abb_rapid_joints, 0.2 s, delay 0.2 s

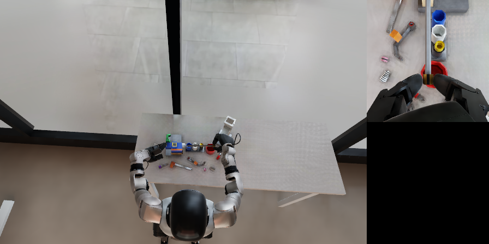R joints -41 -28 21 32 -28 21 19, 393 -139 101, -3 49 -87, 100 7 0, 15, tips -11 72 126, -11 96 124, -47 42 59. L joints -38 29 4 37 -65 68 22, 370 147 115, 53 -85 4, 43 23 -87, 28, tips 7 66 124, 8 102 131, 45 42 56. Camera -99 14 1254, 48 3 -88, 6 -100 1
T_ROB_R: MoveAbsJ [-41.2,-27.9,21.5,31.7,-28.1,21.4,18.5], vmax, fine, tool0;
T_ROB_R: g_MoveTo 15.0;
T_ROB_R: Set_thumb [-10.6,72.5,126.1];
T_ROB_R: Set_index [-10.9,95.6,124.4];
T_ROB_R: Set_middle [-47.4,41.9,59.0];
T_ROB_L: MoveAbsJ [-37.7,29.1,4.3,37.2,-65.3,68.0,22.0], vmax, fine, tool0;
T_ROB_L: g_MoveTo 28.4;
T_ROB_L: Set_thumb [6.8,65.8,124.3];
T_ROB_L: Set_index [7.9,101.5,131.1];
T_ROB_L: Set_middle [45.1,41.8,55.6];

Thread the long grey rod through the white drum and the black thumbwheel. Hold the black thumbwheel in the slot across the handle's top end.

T_ROB_R: g_MoveTo 0.6;
T_ROB_R: Set_index [-10.9,95.7,124.4];
T_ROB_L: MoveAbsJ [-37.8,29.1,3.1,39.4,-64.1,66.2,18.5], vmax, fine, tool0;
T_ROB_L: g_MoveTo 14.4;
T_ROB_L: Set_index [8.0,101.9,131.2];
